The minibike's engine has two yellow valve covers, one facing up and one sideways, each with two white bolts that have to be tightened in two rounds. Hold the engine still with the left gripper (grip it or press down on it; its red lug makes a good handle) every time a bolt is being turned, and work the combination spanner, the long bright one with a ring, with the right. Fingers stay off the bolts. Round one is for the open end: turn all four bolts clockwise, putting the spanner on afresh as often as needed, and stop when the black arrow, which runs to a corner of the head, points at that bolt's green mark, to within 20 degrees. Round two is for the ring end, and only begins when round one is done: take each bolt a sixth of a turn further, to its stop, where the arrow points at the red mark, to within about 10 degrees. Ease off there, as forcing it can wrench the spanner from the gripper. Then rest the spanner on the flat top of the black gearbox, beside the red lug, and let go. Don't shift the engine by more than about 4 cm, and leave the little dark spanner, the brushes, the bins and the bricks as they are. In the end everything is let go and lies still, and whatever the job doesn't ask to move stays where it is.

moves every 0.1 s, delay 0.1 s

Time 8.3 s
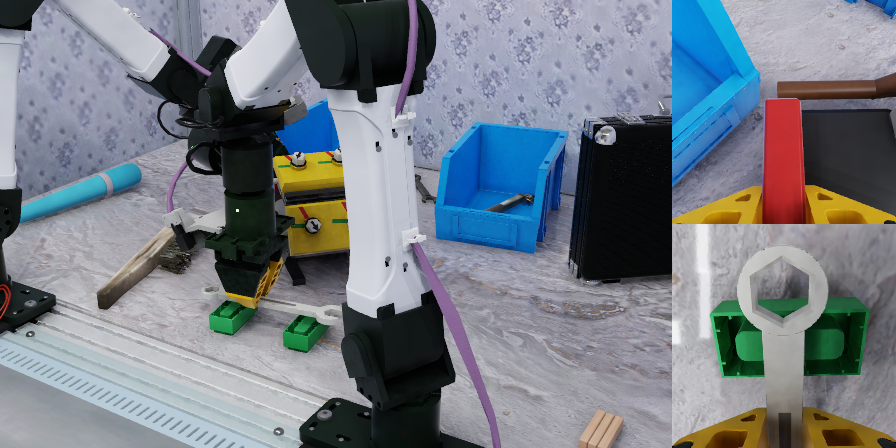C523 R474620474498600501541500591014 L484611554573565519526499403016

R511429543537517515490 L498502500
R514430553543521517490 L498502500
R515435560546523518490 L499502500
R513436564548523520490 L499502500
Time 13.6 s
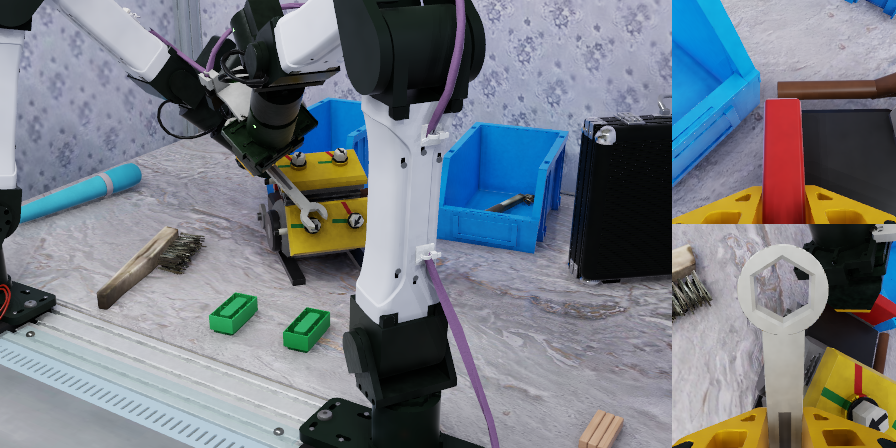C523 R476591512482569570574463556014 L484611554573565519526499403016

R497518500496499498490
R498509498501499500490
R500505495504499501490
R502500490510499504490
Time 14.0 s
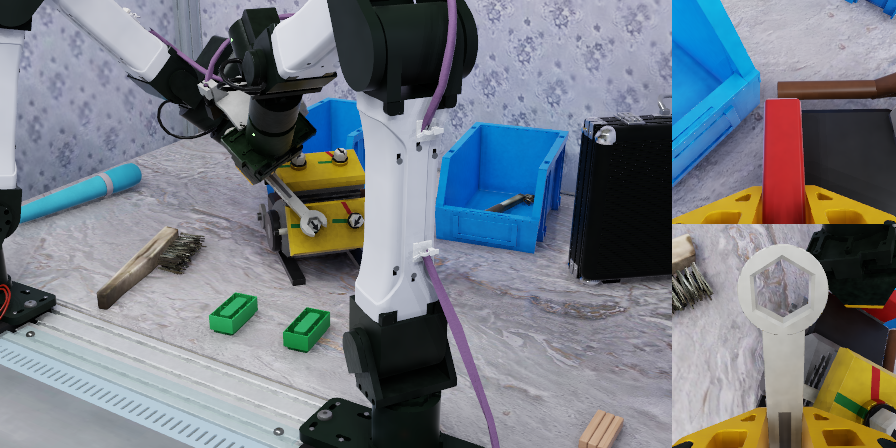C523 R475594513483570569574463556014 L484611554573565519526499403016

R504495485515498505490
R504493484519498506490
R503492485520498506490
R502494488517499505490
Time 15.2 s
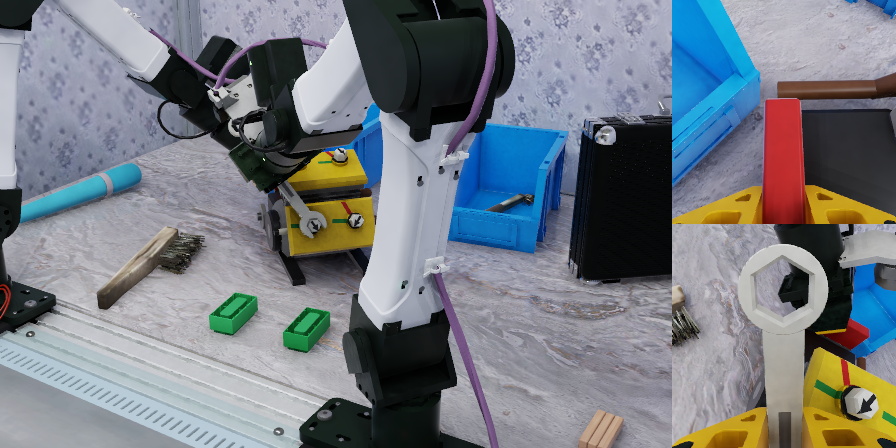C523 R477590508476545586578456545014 L484611554573565519526499403016

R499500496
R499500497
R500500498
hold
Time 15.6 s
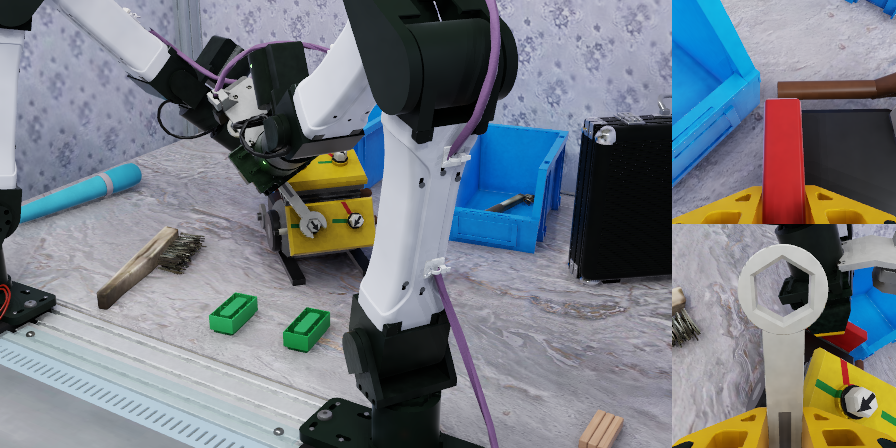C523 R477590508475544587577455545014 L484611554573565519526499403016

hold
hold
hold
hold
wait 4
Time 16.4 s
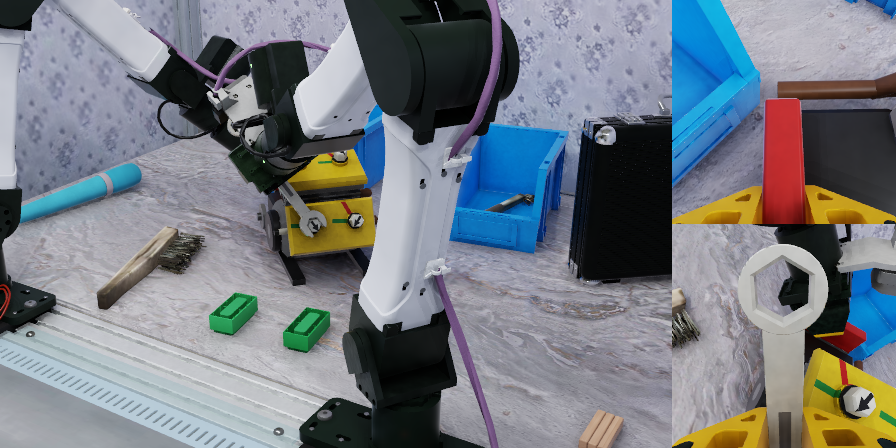C523 R477589508475543587577455545014 L484611554573565519526499403016

R504501501500502504490
R509499502500504508490
R517496505499508518490
R523493507498511527490
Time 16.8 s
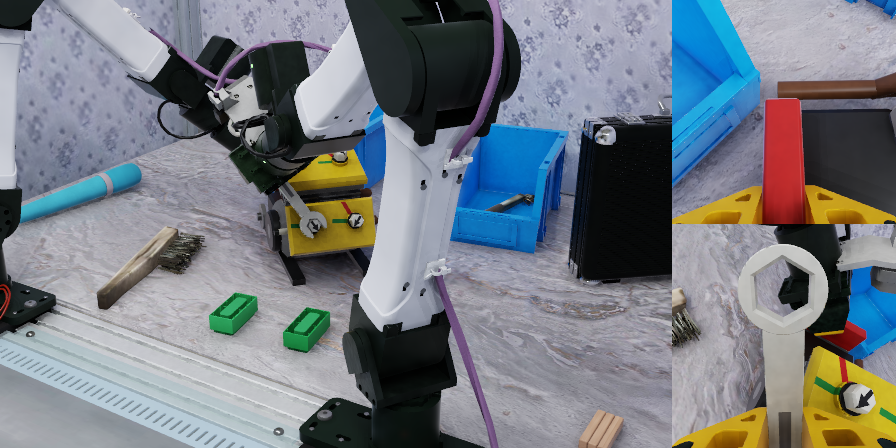C523 R477589507475543587579456544014 L484611554573565519526499403016

R531494510496514536490
R535495510494516541490
R539500511491518545490
R540504511490518547490
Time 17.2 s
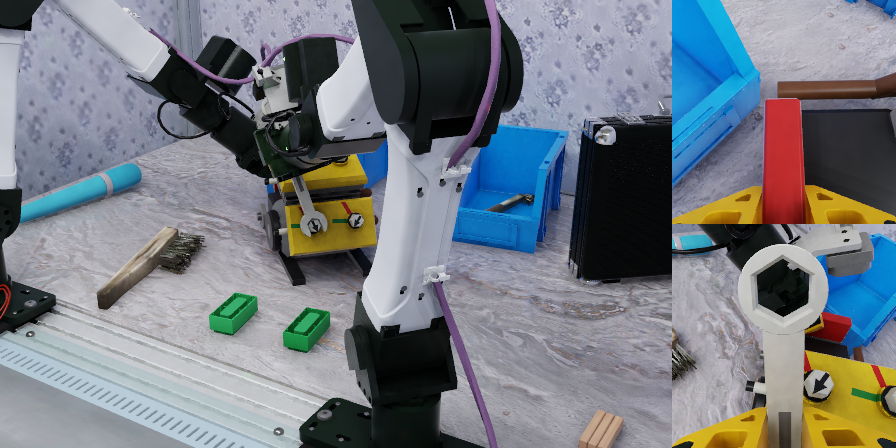C523 R485586509473538589593484534014 L484611554573565519526499403016

R540510510488518547490
R539515509487518547490
R537520507486517547490
R535524506486517547490
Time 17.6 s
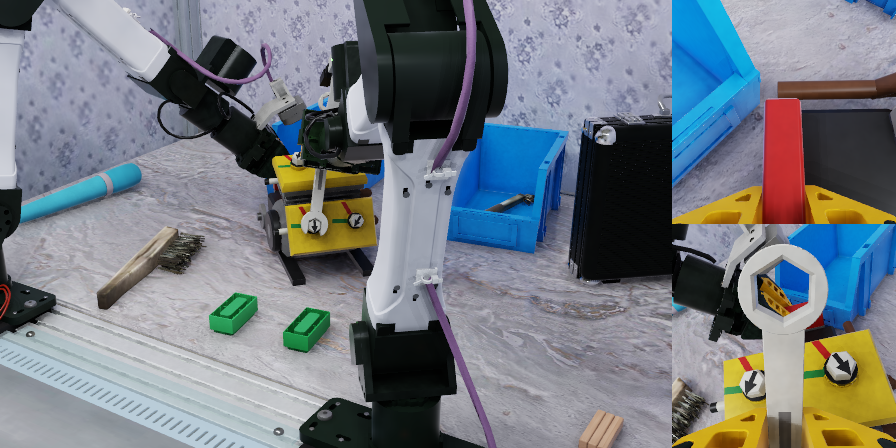C523 R497586512474535590595528516014 L484611554573565519526499403016

R529525504487515543490
R524525502489513538490
R517522502491510531490
R512519502492508525490
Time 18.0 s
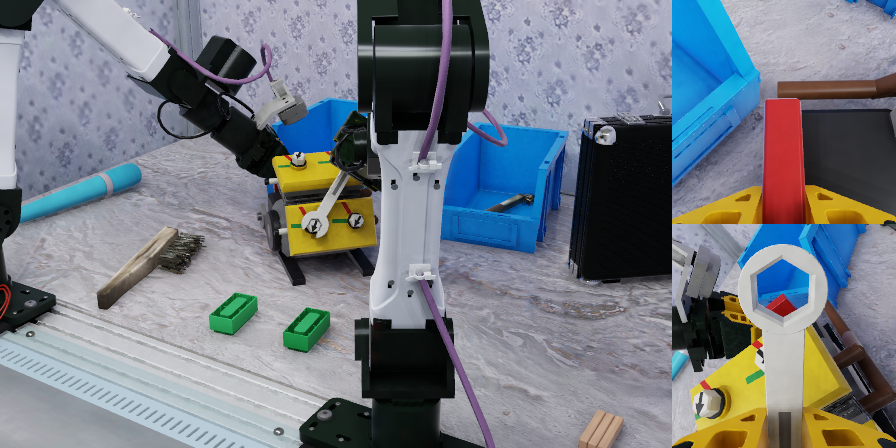C523 R507591512476534591580560498014 L484611554573565519526499403016

R505514502494504517490
R500511502496502511490
R494505502499498502490
R489501503501496495490
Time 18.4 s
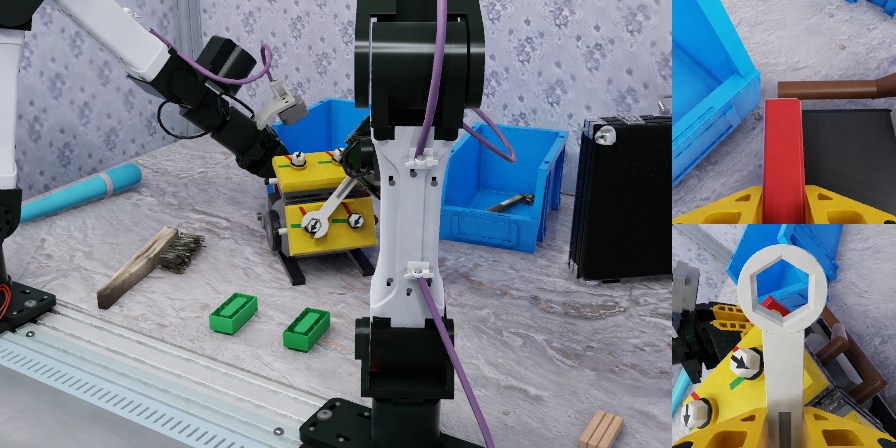C523 R509593512477535591573568493014 L484611554573565519526500403016

R488497503502494490490
R485494503503492486490
R487495502503493488490
R491497500501494491490
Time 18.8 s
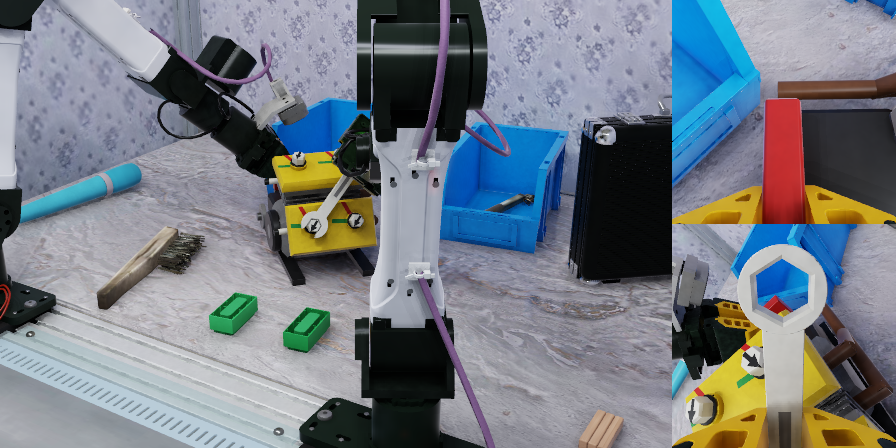C523 R507591512477534591579562497014 L484611554573565519526500403016

R497496495499496495490
R501496490498498497490
R502496487
R504496485
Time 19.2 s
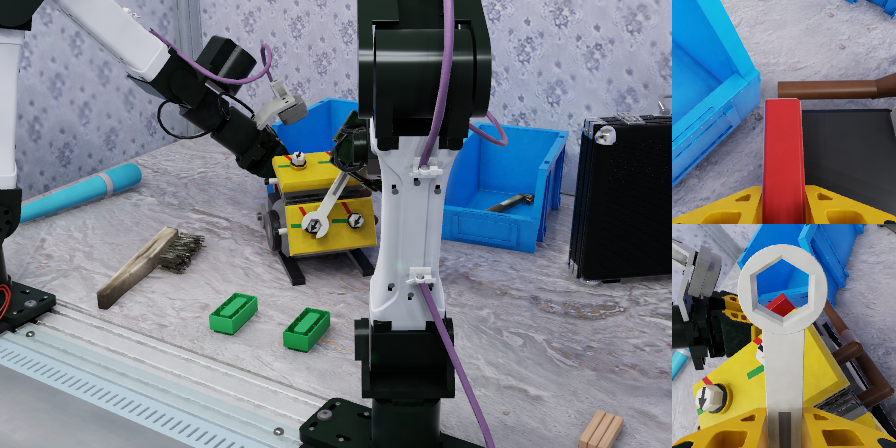C523 R506589511476534591582557500014 L484611554573565519526500403016

R503500487
R503504488498498500490
R503507493497498501490
R502508495497498501490
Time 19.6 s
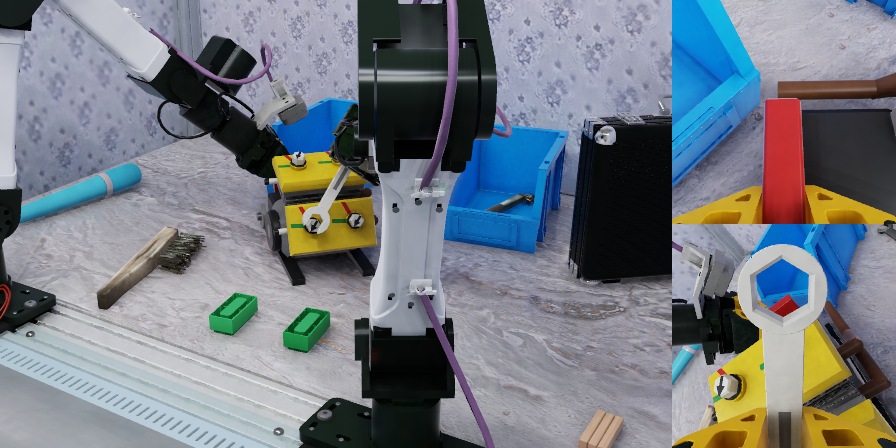C523 R506587507477534591583556500014 L484611554573565519526500403016

R500506498498498501490
R500504498
R500504498
R500504498
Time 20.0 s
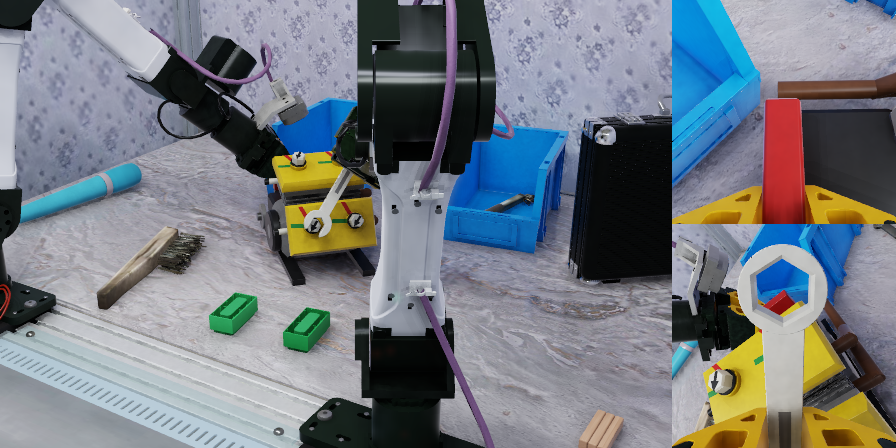C523 R507587506477535591582557500014 L484611554573565519526500403016

R500503499
hold
hold
hold
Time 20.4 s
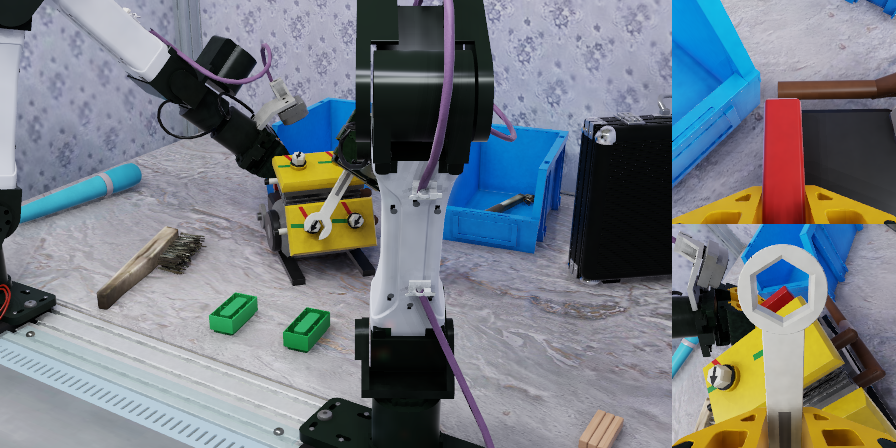C523 R507588506475535590582557500014 L484611554573565519526500403016

hold
hold
R492500501500497492490
R484499502499493485490
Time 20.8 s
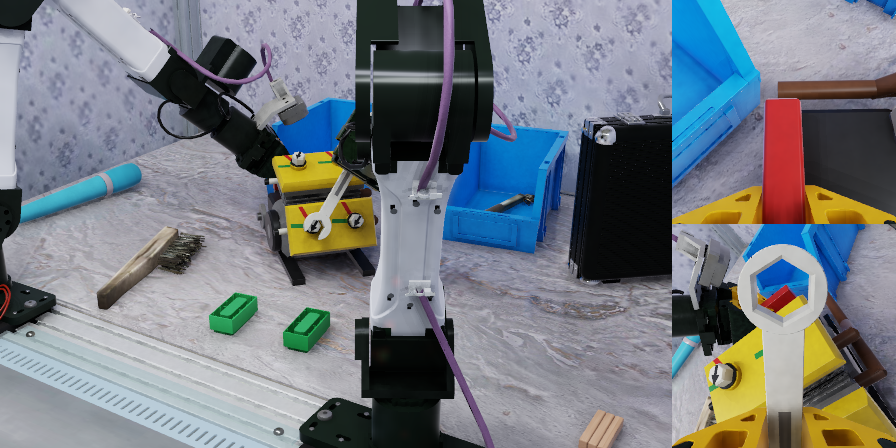C523 R506588506475535590582557501014 L484611554573565519526500403016

R469497504499486468490
R456490508500480454490
R449484513501474443490
R451489513501472438490
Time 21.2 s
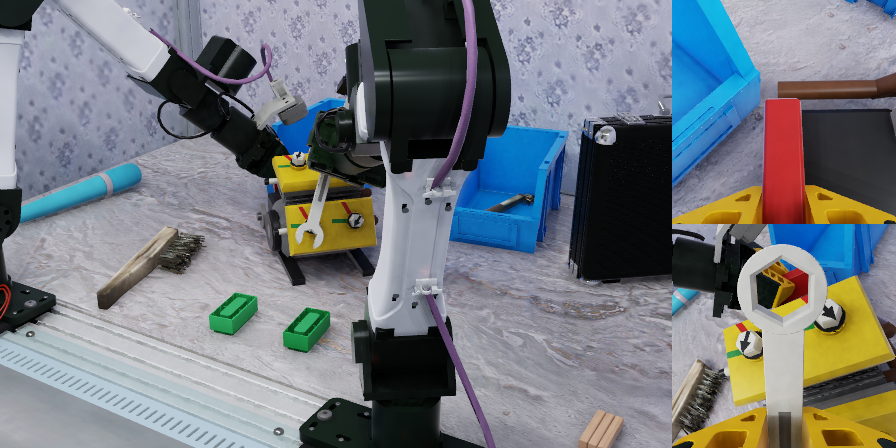C523 R495587506469544585593532517014 L484611554573565519526500403016

R464499512499477444490
R475507510498482451490
R490510508498490466490
R498508508498496478490
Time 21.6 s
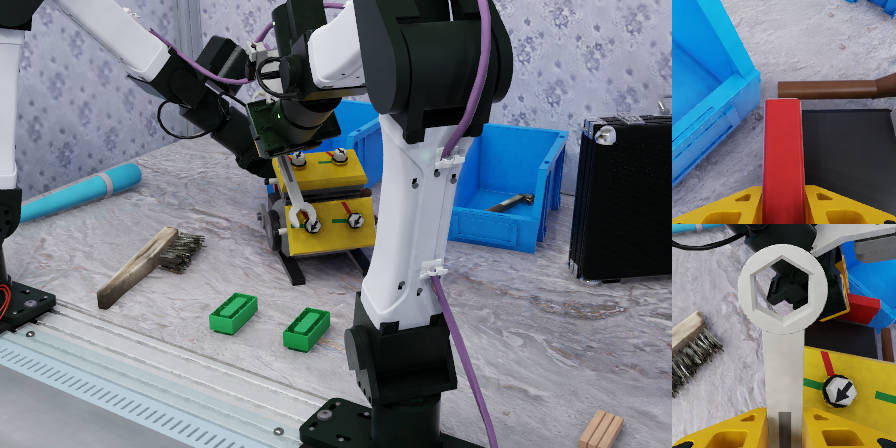C523 R480584510471557577589486544014 L484611554573565519526500403016

R502503506499499487490
R501497506501501492490
R499494506502501495490
R498493506502502497490
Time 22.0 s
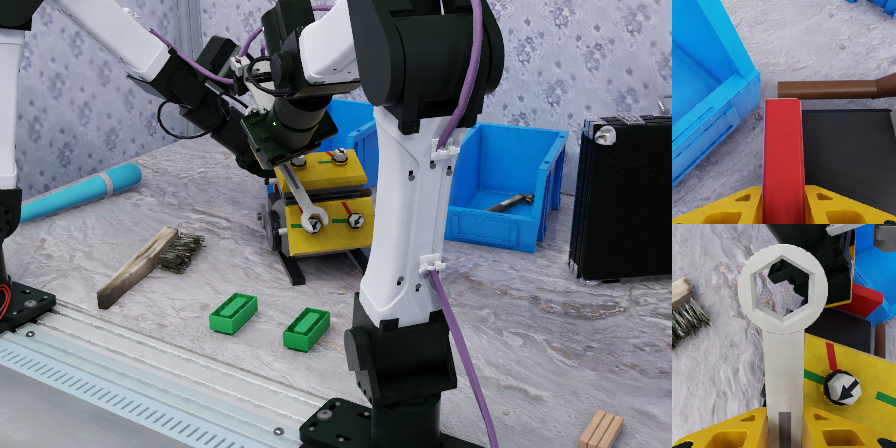C523 R480588510476562575585476547014 L484611554573565519526500403016

R497493506502502498490
R497493505
R497494505
R499496503
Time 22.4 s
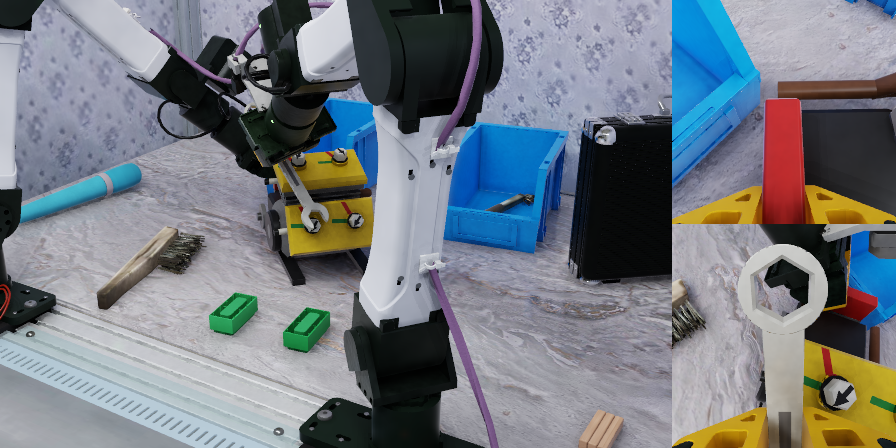C523 R480586511477561576584474547014 L484611554573565519526500403016

R500499502
hold
hold
hold
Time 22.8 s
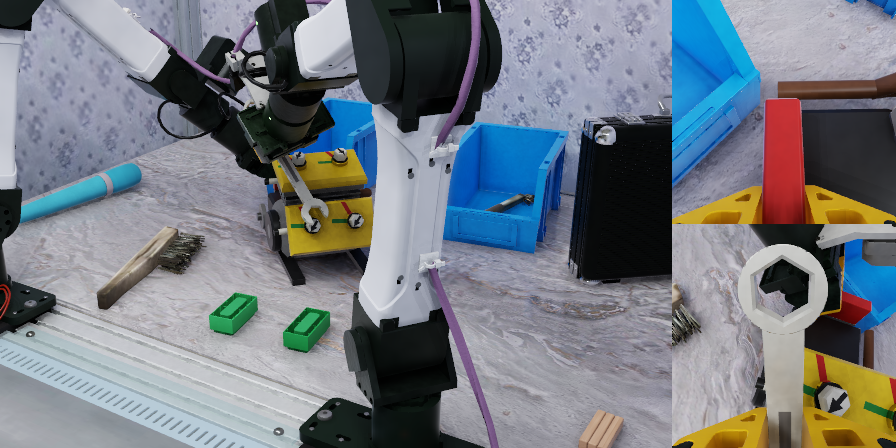C523 R480586512479561576585473546014 L484611554573565519526500403016

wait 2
R498503501499499500490
R497508502498499499490
R497514502496499499490
R497517501496499498490
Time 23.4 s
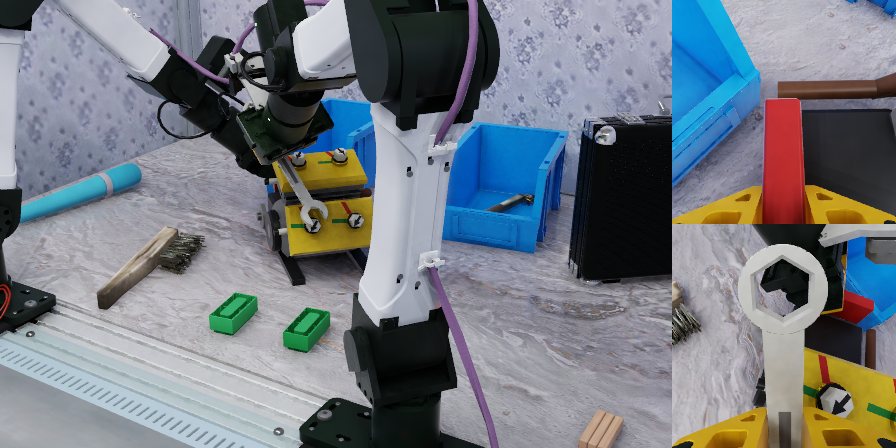C523 R480587512479562576584473546014 L484611554573565519526500403016

R498517501495500498490
R499516500496500499490
R502509499499500500490
R504506496502500502490
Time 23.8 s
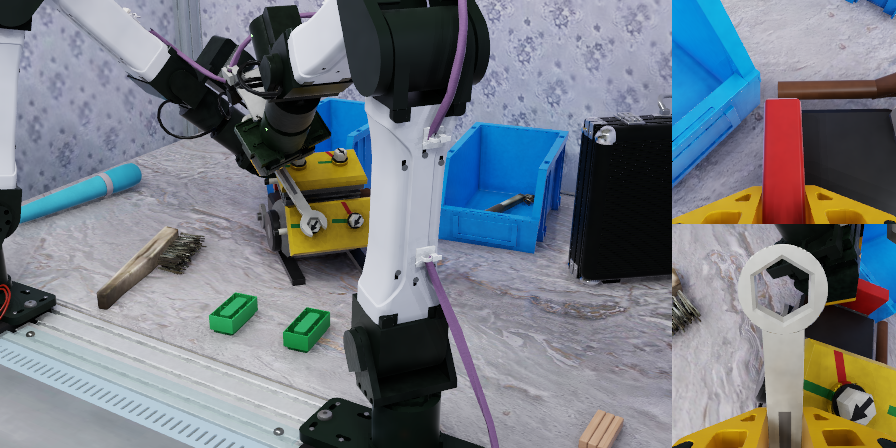C523 R479591513480565573584473547014 L484611554573565519526500403016

R505501494507500504490
R506498491512500506490
R506495487516500507490
R504493487517500507490
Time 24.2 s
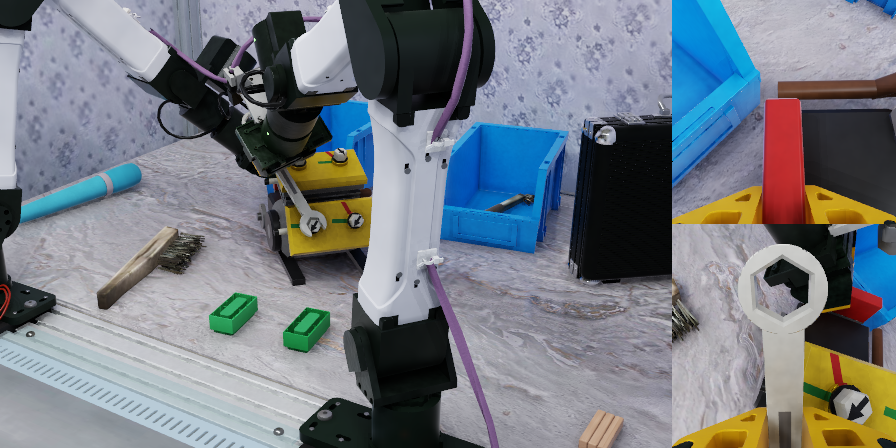C523 R480590512478557579585471544014 L484611554573565519526500403016

R503495490515500506490
R503496492513500504490
R502497494509500503490
R501498494506499502490
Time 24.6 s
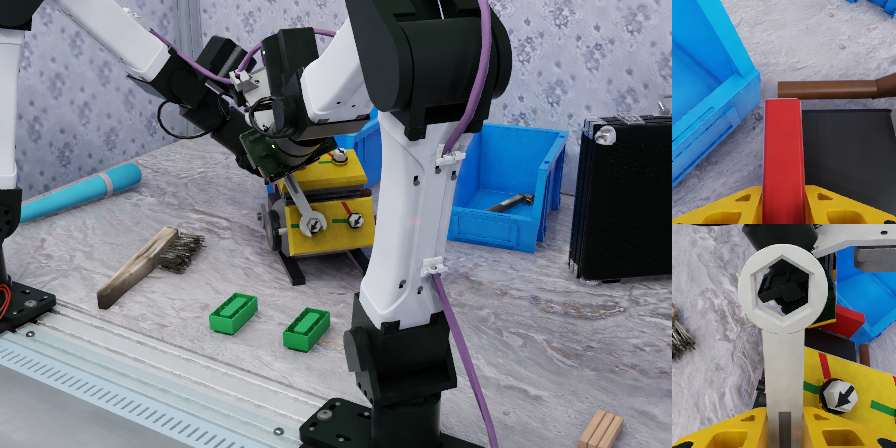C523 R480588511476547585586470541014 L484611554573565519526500403016

R501499495504499502490
R501499495504499502490
R501499495504499502490
R501499495503499501490
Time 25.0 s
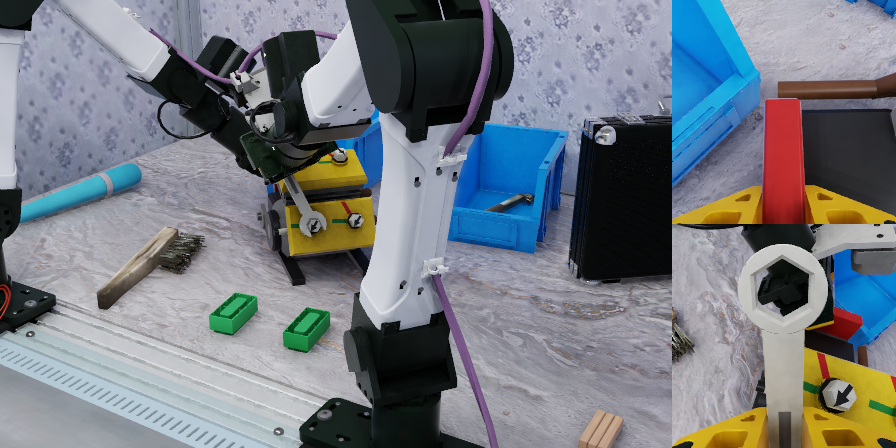C523 R480588510476545586586469540014 L484611554573565519526500403016

R501500496
R500500497
R500500498
hold
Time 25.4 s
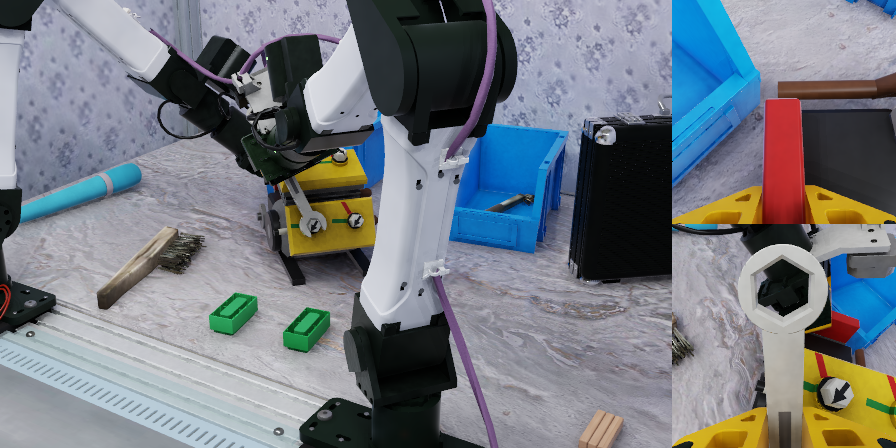C523 R481588510476543587587469539014 L484611554573565519526500403016

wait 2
R505500500499502504490
R509500502499503508490
R518498504498507518490
R524497506496510527490
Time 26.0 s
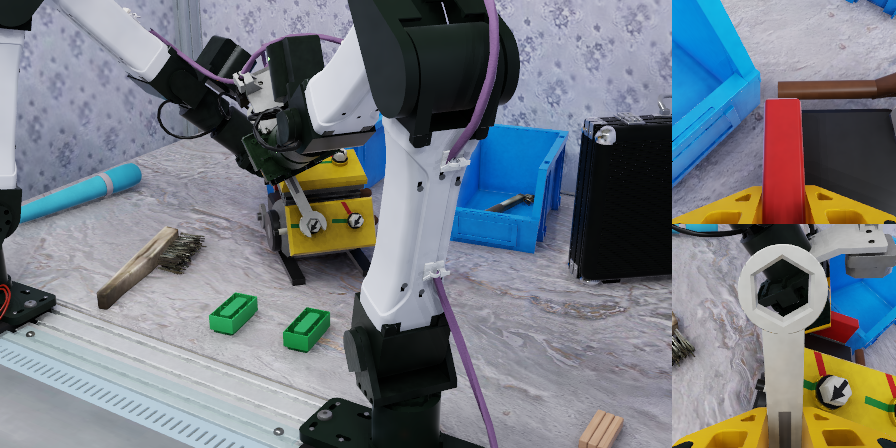C523 R481587509475542587588472539014 L484611554573565519526500403016

R531498507494514536490
R535501507492516541490
R538506507490518544490
R539510507488518546490
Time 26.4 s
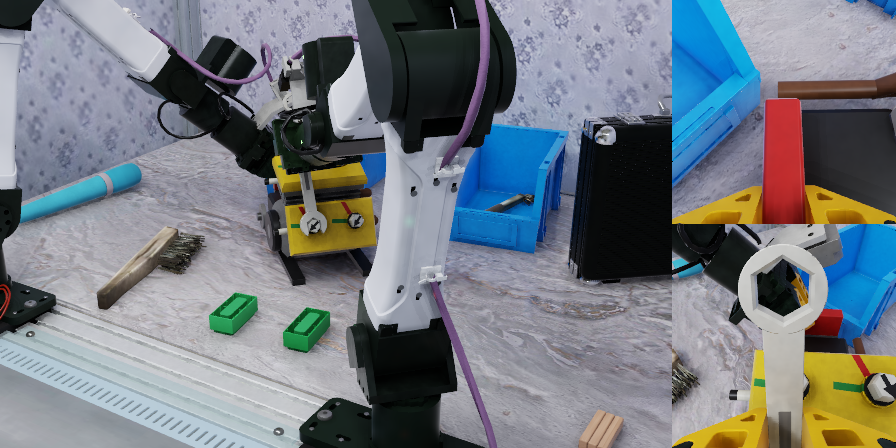C523 R490586511473536589596502528014 L484611554573565519526500403016

R537516506487517546490
R535520505486517546490
R529521504487514541490
R523521503488512536490
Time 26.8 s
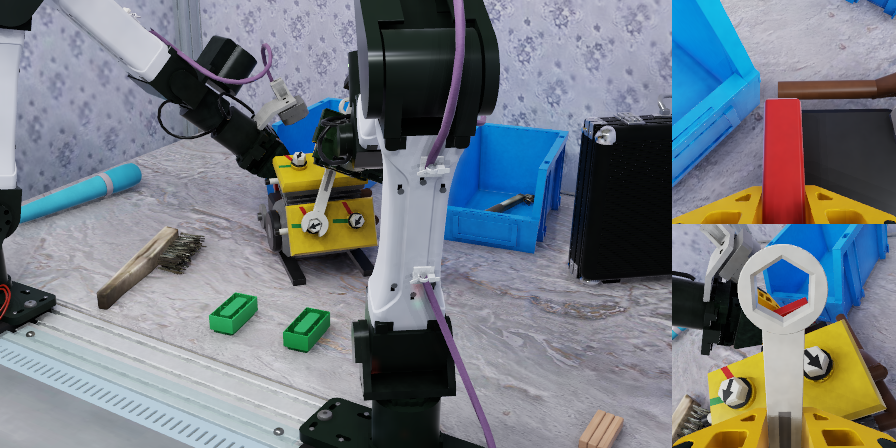C523 R501588512475533591590542509014 L484611554573565519526500403016

R516519502490509528490
R511516502492507523490
R504512502494503516490
R499509502495501510490
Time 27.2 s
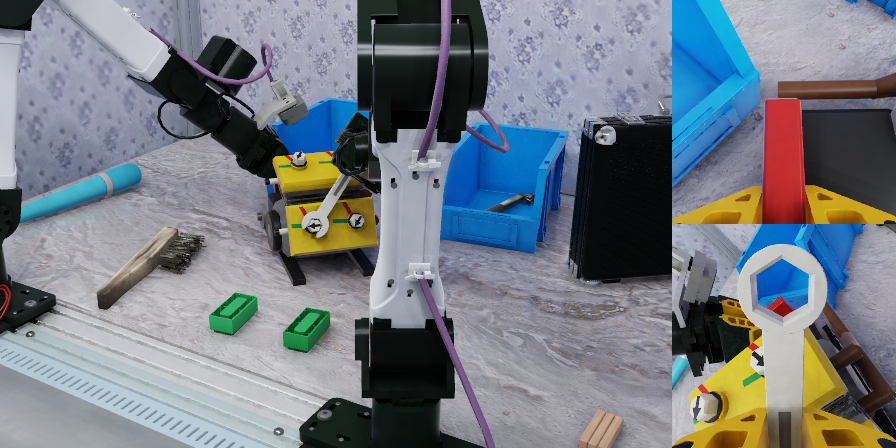C523 R507591512476534591579561498014 L484611554573565519526500403016

R492504502498497501490
R487500502500495495490
R486497502501494490490
R483494502502492485490
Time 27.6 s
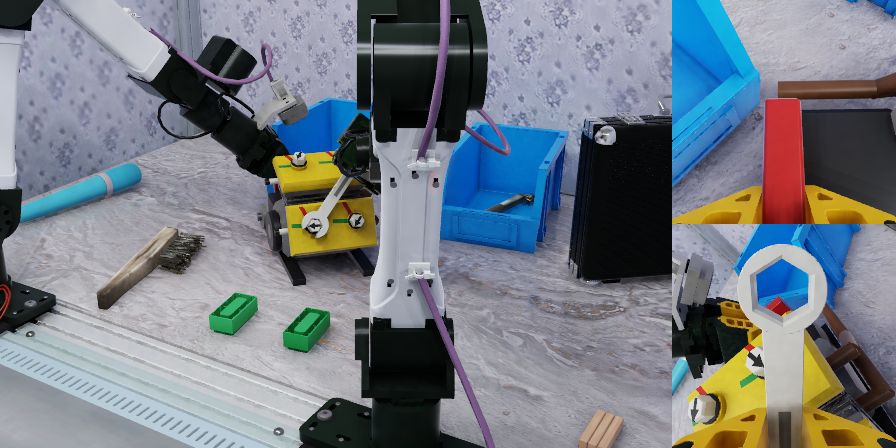C523 R507591512477533591580561498014 L484611554573565519526500403016

R487495501501494488490
R492497500499495492490
R497497495498497496490
R500496491497498498490
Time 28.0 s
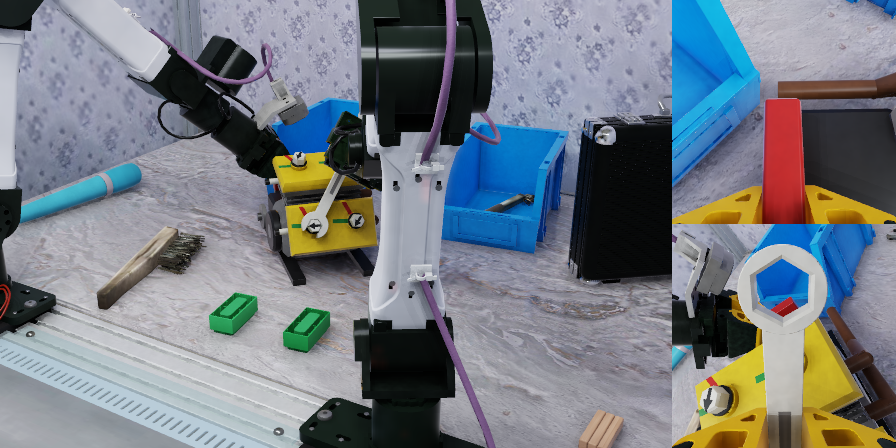C523 R504589512476532591586552504014 L484611554573565519526500403016

R501495487497498499490
R503495485498498499490
R502499487497498500490
R502503489496499500490
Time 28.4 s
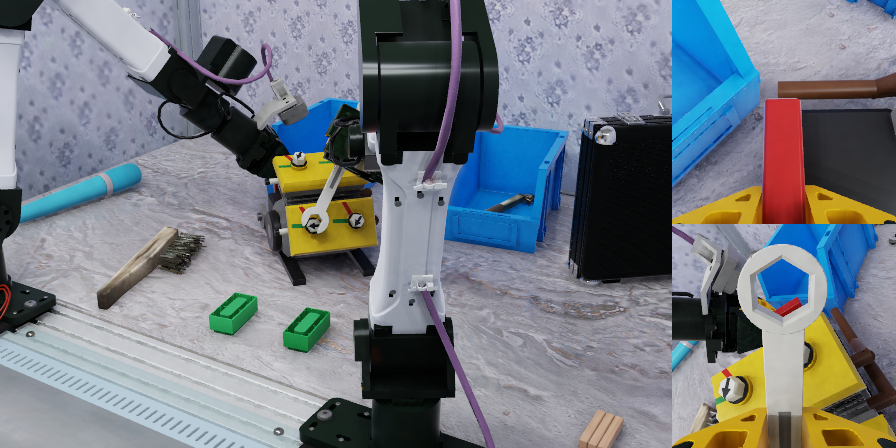C523 R504586508475532591586550506014 L484611554573565519526500403016

R503507493496499500490
R503507496496500500490
R503506498497500500490
R503504499
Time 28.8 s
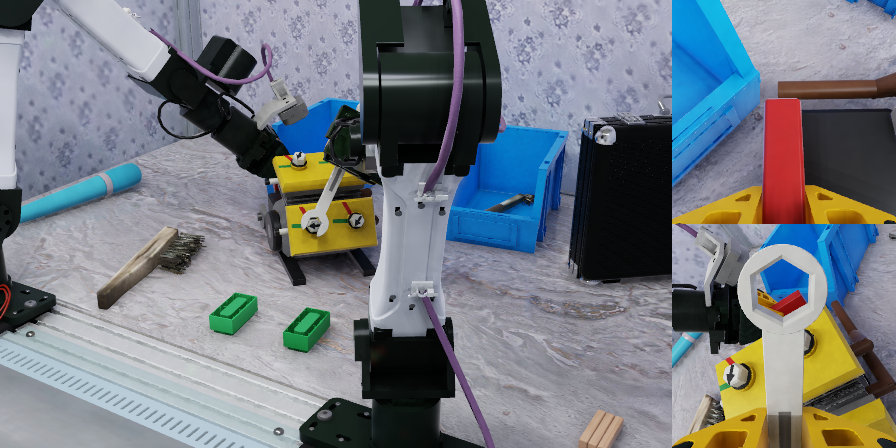C523 R504586506474533591586550506014 L484611554573565519526500403016

R503503499
R503503500
R502502500
hold
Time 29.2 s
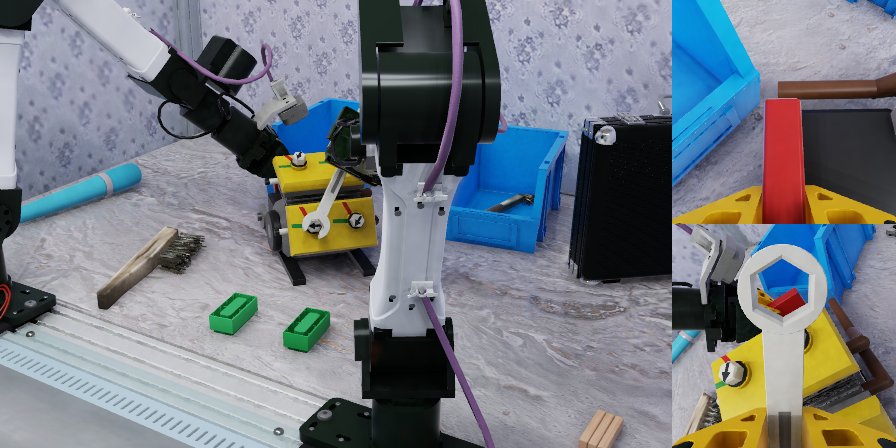C523 R504587506475535590586550505014 L484611554573565519526500403016

hold
hold
hold
hold
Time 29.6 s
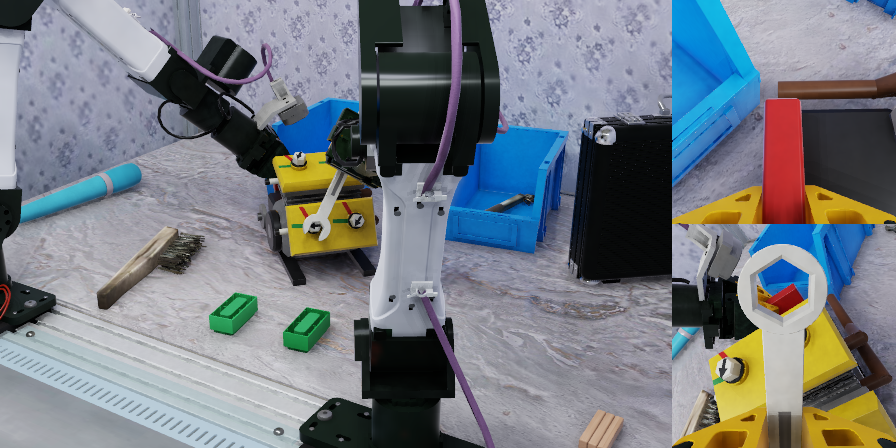C523 R504587506474535590586551505014 L484611554573565519526500403016

R501498501
R501498501
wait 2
R500498501
R496498503500497493490
R492497505500494486490
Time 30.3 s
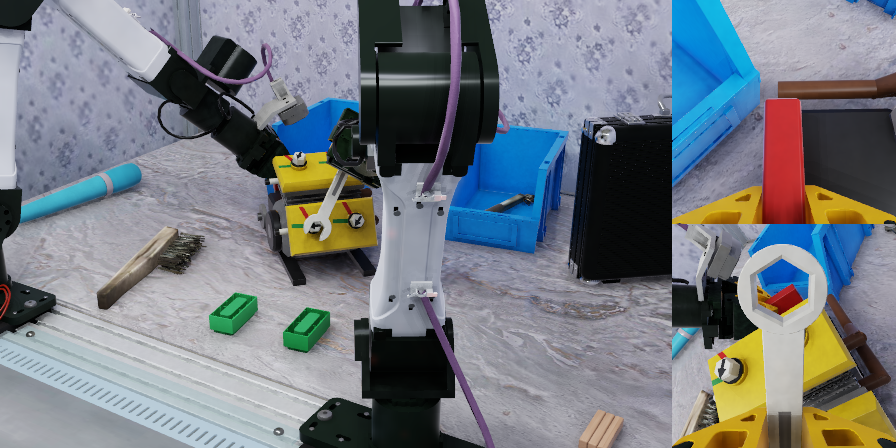C523 R505587506475536590586550505014 L484611554573565519526500403016

R486495510499487470490
R483493515498481457490
R479496517496476447490
R481503516495473442490
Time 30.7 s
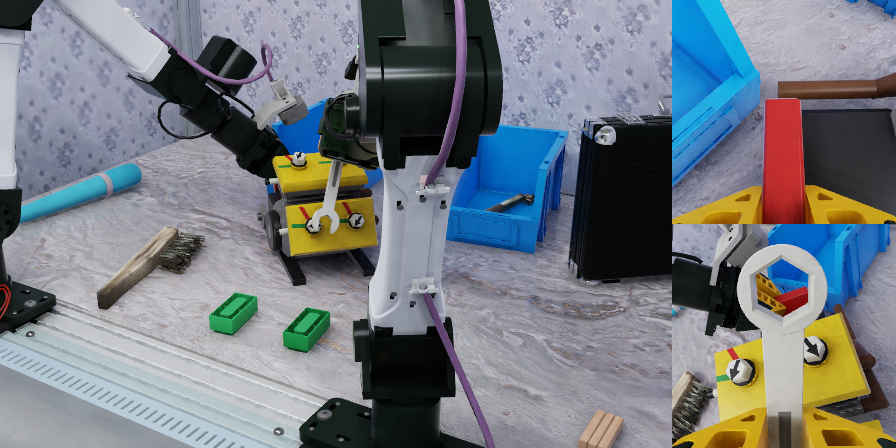C523 R500583509472542587595526518014 L484611554573565519526500403016

R486513512493477448490
R490519510493481456490
R495520506493488470490
R498517505495493481490
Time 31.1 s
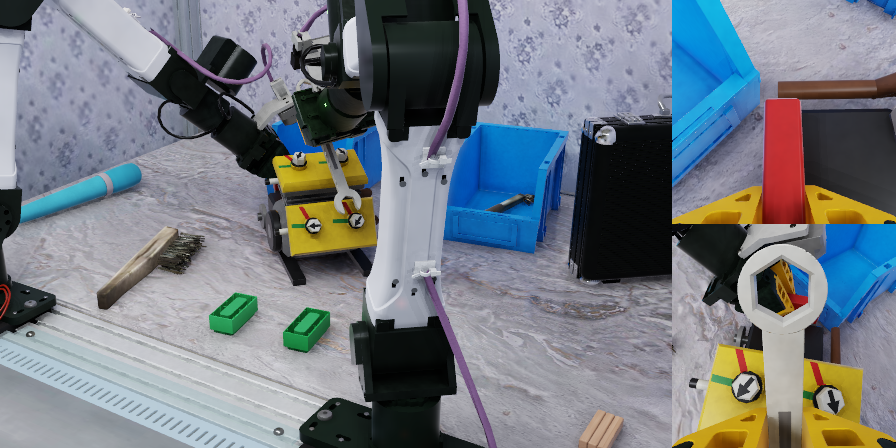C523 R495582515474556579590484541014 L484611554573565519526500403016

R500511503496497489490
R499506502498499494490
R498503503499500496490
R498502503499501497490
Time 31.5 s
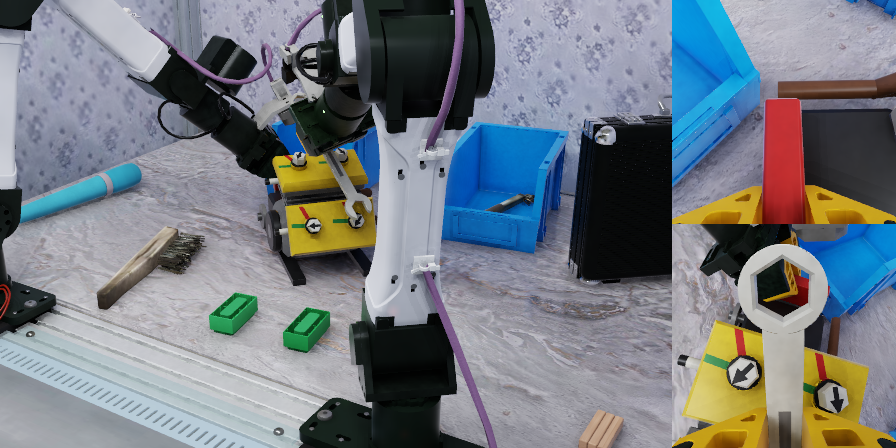C523 R495585515476561576585476546014 L484611554573565519526500403016

R498502503
R498502503
R498502502
R499502501
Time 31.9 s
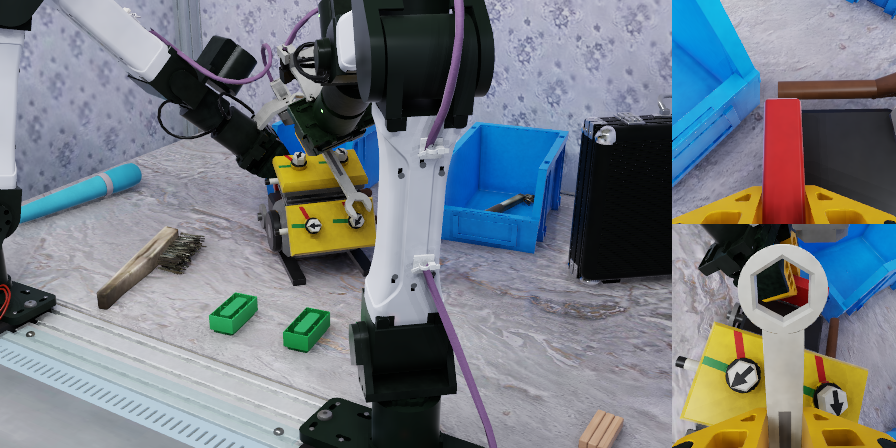C523 R494585516477561576585475546014 L484611554573565519526500403016

hold
hold
hold
hold
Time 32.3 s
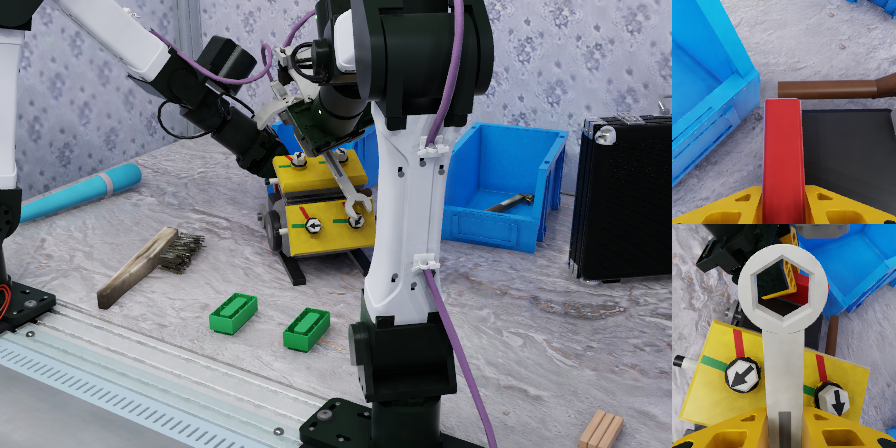C523 R494586516479562576585474545014 L484611554573565519526500403016

R499504501499500500490
R499508503497499500490
R499514503496499499490
R499517503495500499490
R499518501495500499490
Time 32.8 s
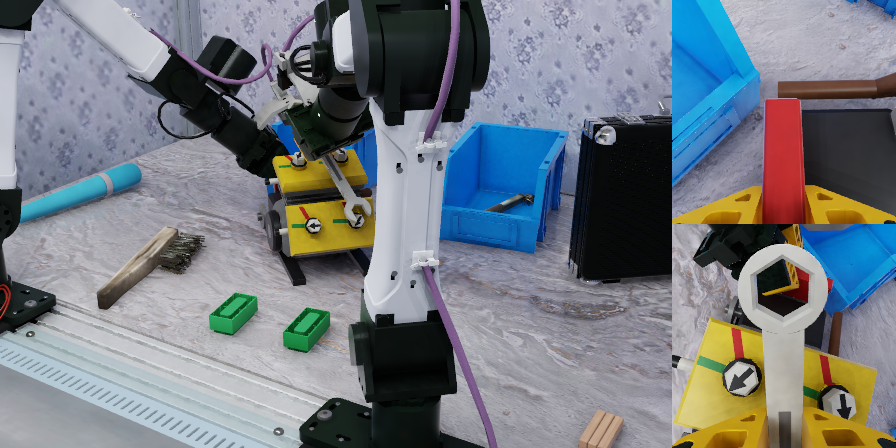C523 R494588517479564574585475546014 L484611554573565519526500403016

R499519501495500500490
R502510499499500501490
R504506496503501502490
R505501492508501504490
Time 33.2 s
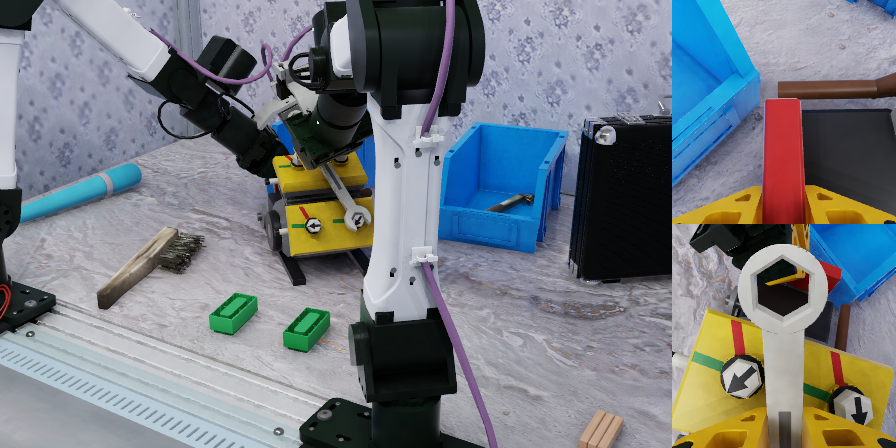C523 R494591518479566572585475547014 L484611554573565519526500403016

R507497489514501505490
R507494486517501506490
R506493487518500507490
R505494490515500507490
